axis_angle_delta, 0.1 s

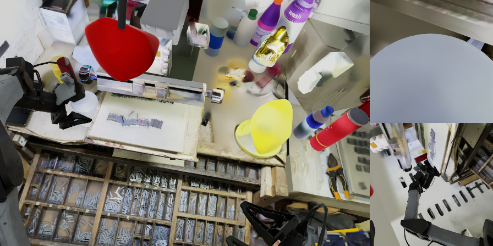R 232 -92 279, 53 77 -36, -47 -8 -88, 97. L 471 371 58, 44 -63 -64, -82 -57 0, 79. Camera 143 50 732, 50 2 -87, 26 -96 13

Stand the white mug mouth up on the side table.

right position: 1.8 2.0 -1.7; rotation: -0.06 0.92 -0.39 1.3; gripper: 9.8
left position: -0.9 1.6 1.0; rotation: -0.19 -0.26 0.95 4.2; gripper: 6.8
